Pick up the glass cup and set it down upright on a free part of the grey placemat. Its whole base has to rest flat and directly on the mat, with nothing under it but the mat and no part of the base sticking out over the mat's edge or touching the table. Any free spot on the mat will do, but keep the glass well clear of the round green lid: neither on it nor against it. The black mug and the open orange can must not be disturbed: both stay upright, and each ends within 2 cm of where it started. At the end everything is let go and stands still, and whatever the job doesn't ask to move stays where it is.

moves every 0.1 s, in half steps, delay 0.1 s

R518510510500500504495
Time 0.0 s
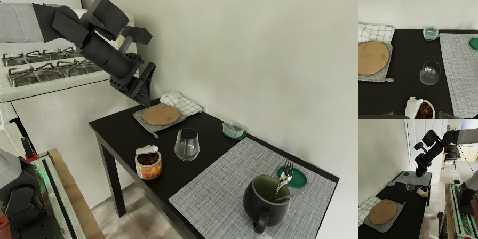C531 R476561370555570546566498425074

R533520520501502509495
R554536533500504516489
R564550541499504522495
R556548539500504523495
R553550538501504525496
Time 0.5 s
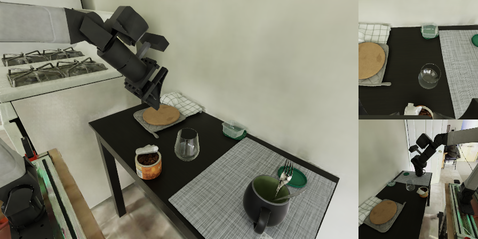C531 R485566374551574543564501423058

R551550539504504526491
R550552538503504528500
R543562533501504530500
R534564526500504531491
R522562522498504529492
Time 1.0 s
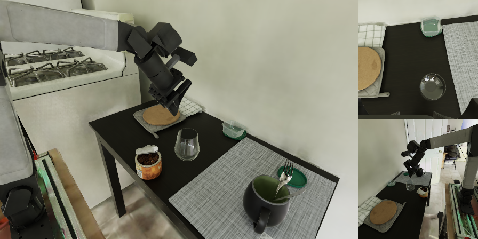C531 R498576382542580542560511421049

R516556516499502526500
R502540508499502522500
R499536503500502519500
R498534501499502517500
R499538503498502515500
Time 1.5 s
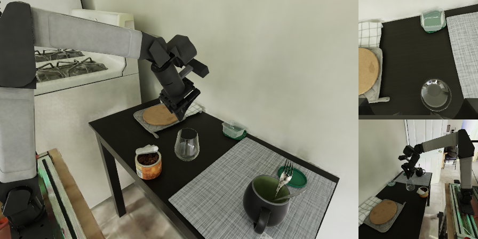C531 R502581385536583543558516420046

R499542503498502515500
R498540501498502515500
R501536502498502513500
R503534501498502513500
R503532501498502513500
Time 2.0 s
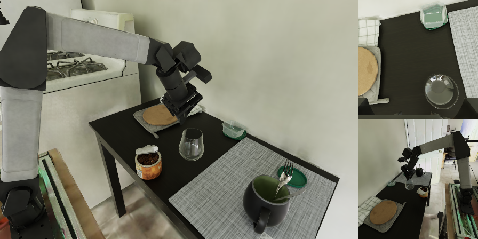C531 R503585386533585542557518420046

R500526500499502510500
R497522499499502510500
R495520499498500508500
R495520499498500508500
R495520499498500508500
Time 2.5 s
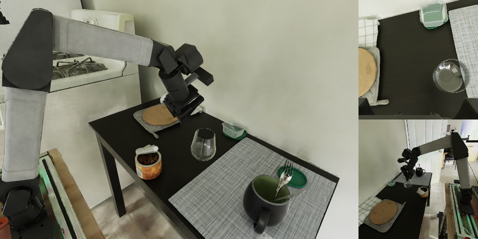C531 R503587386532585542557519420046

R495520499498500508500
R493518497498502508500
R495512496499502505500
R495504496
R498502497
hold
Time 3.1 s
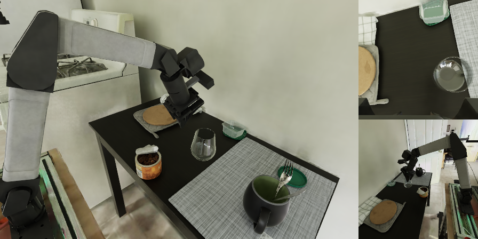C531 R503589386529586541555520419046

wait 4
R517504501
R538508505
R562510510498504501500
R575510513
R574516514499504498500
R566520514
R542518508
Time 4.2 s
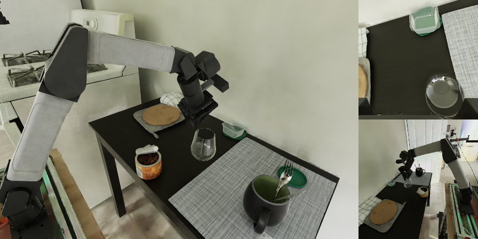C531 R517592389531586540552520417046

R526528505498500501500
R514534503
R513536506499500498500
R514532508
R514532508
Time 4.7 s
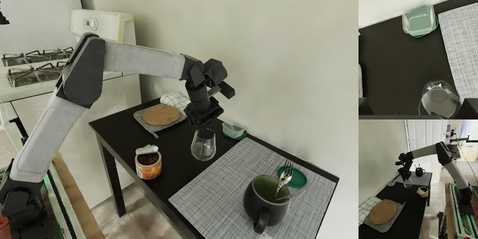C531 R520597389530587539551520416046

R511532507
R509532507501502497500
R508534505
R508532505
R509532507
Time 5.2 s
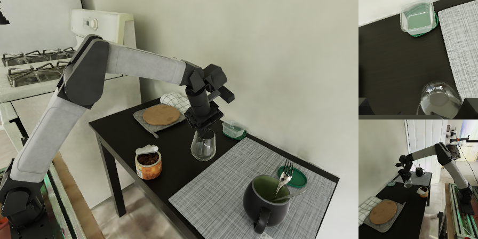C531 R520601389530587539550521416046

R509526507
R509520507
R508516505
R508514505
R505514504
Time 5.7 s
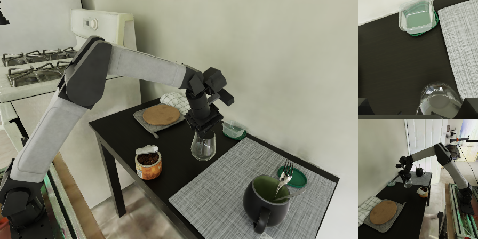C531 R521603390531586540550521416046

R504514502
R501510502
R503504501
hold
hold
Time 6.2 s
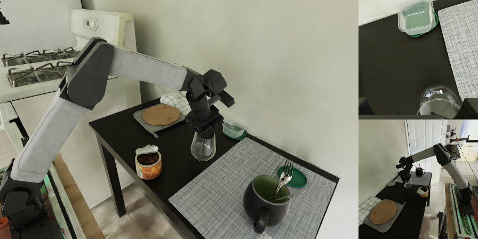C531 R521604390531586540550521416046

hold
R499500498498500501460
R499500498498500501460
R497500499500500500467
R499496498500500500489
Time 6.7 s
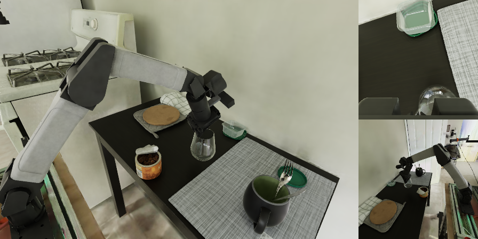C531 R521605390531586540550520416009

R497496499500500500493
R497496499500500500493
R497496499500500500493
R501472495
R507450491
R529422471500508500493
R560398455502514496493
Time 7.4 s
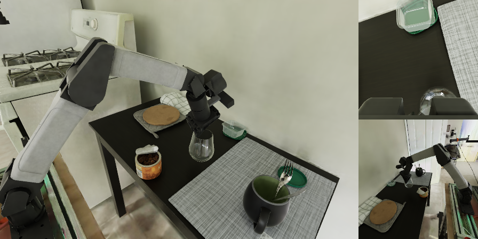C531 R520602389529588538549521415006

R580414439503520493493
R580446427501522495493
R564482427498520501493
R545520443497514507493
R537532460499510505493
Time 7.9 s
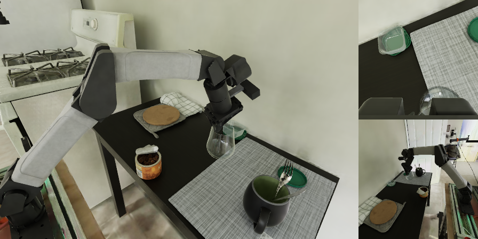C531 R537593376537586534538520409006

R530530473501508502493
R533514481502506496493
R534498487504504491493
R533496492505504488493
R531496498506502487493
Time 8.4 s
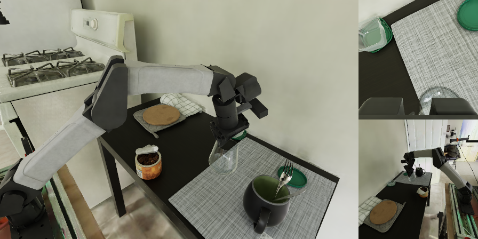C531 R538600371533589531533519408006

R528502500505502488493
R523500500506502490493
R526496501505502488493
R528494500505502488493
R528496500505502488493
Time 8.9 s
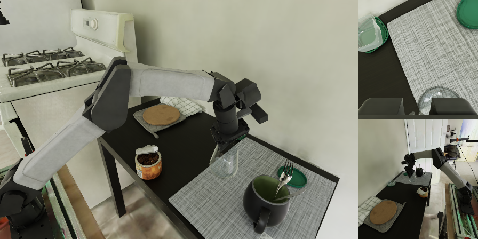C531 R539604371534589531533520408006

R525494499506502490493
R522494498504502491493
R522494498504500491493
R521494497504500491493
R521494497504500491493
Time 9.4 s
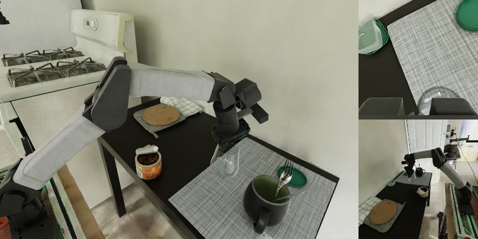C531 R540604371535588531532520407006

R520494498504502491493
R517494497502500492493
R515494498500500493493
R515494498501500495493
R515494498501500495535
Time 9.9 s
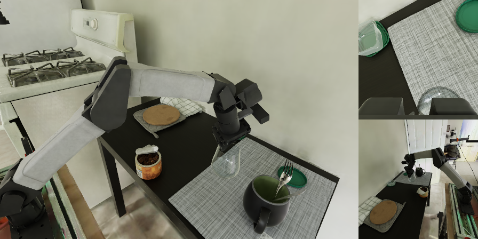C531 R541604371536588532532521408007

R511496498501500495535
R509496499500500496531
R501498502499498498510
R496498500
R494498501
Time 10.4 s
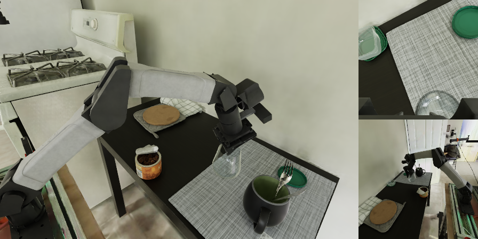C531 R543604371539586532533520408042

R494498501
R494498501
R495476499
R496452498
R489418493
R484398489
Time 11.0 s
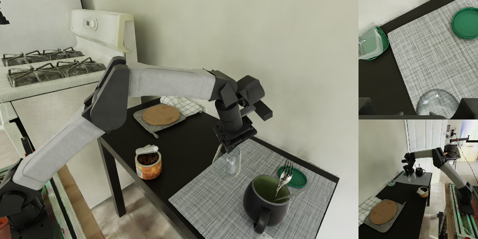C531 R544597371540585533533519408042

R453412476499500505500
R431424469499502510500
R421446465498502513500
R432442471500502507500
R461450481
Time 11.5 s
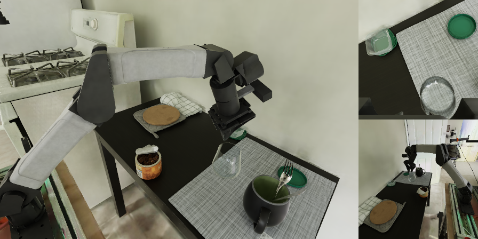C531 R535585367537587531533519408042

R478464490
R490480494
R490490494
R490490494
R491490493
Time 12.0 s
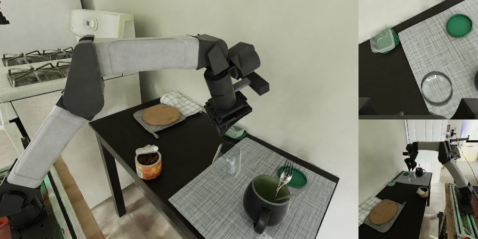C531 R533582366538587532533519408042

R492486495
R496482498
R498482501
R498490504
hold
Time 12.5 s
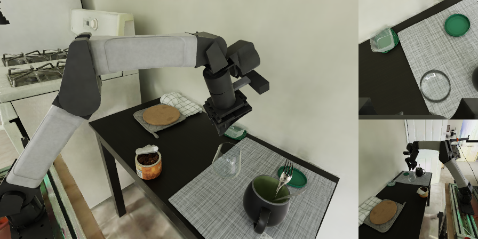C531 R532580365539586532532519407042

R499504503
R499504503
R499504503
R501502502
hold
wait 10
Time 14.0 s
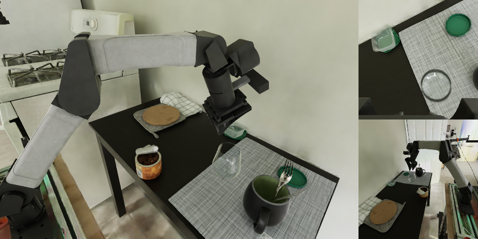C531 R532579365538586532533520408042

R501504502
R501506502
R501506502
R500506500
R500506500
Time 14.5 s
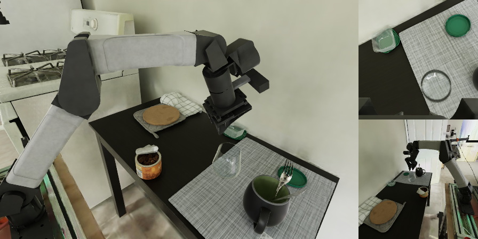C531 R532579365539586532533520408042

R500506500
R500504500
R500504500
R500504500
R500504500
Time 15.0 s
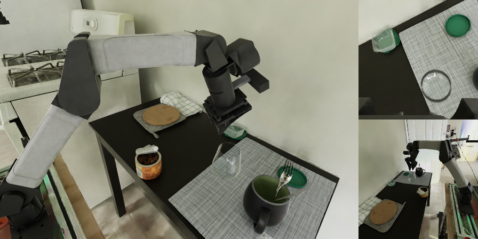C531 R532579365539586532533520408042

R500504500
R500504500
R500504500
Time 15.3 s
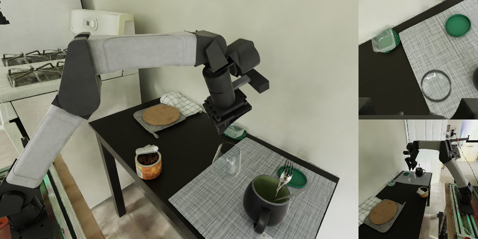C531 R532579365539586532533520408042

done
